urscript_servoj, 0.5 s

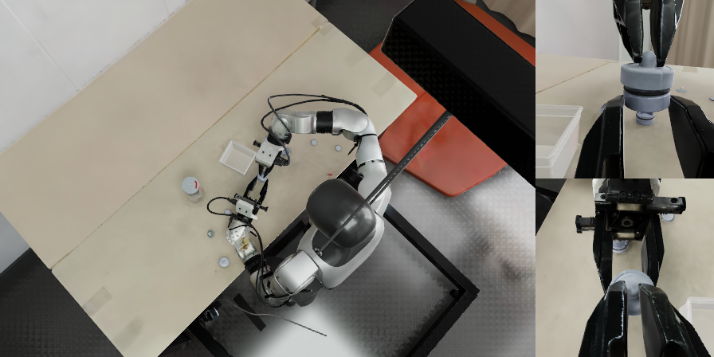R joints -84 -48 71 11 46 10 68, 270 4 120, -26 66 -70, 93 37 1, 8. L joints -9 20 -11 7 -28 -15 -59, 265 15 85, 38 -90 19, -92 -38 3, 26. Camera -24 255 1392, 21 -19 -96, -67 -74 0
servoj([-1.4608, -0.8426, 1.2476, 0.1995, 0.7970, 0.1811, 1.1936]) # right
rq_move(232) # right
servoj([-0.1519, 0.3423, -0.1872, 0.1234, -0.4867, -0.2597, -1.0270]) # left
rq_move(179) # left

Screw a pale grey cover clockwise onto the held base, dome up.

servoj([-1.4061, -1.0159, 1.1826, -0.2131, 1.0624, 0.6013, 0.6740]) # right
rq_move(255) # right
servoj([0.0252, 0.2575, -0.2052, -0.0719, -0.3223, -0.2868, -0.7532]) # left
rq_move(255) # left
